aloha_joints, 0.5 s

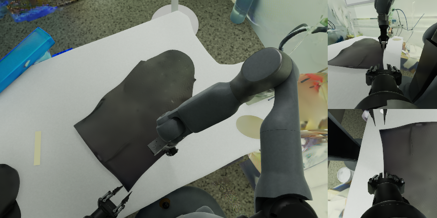R joints -155 -60 76 107 47 -38 -23, 319 -100 14, -6 11 -99, 97 23 -3, 18. L joints 10 -14 97 -113 -38 -22 0, 251 105 52, 31 -81 -49, -94 -35 0, 38. Camera 159 -12 1159, 28 -14 -95, -45 -89 0
[0.174, -0.245, 1.688, -1.974, -0.665, -0.378, -0.004, 0.37, -2.704, -1.055, 1.319, 1.870, 0.826, -0.665, -0.401, 0.18]

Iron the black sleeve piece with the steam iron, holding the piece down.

[0.235, -0.382, 1.690, -1.867, -0.677, -0.414, -0.078, 0.27, -2.532, -1.064, 1.192, 1.964, 0.937, -0.598, -0.317, 0.30]
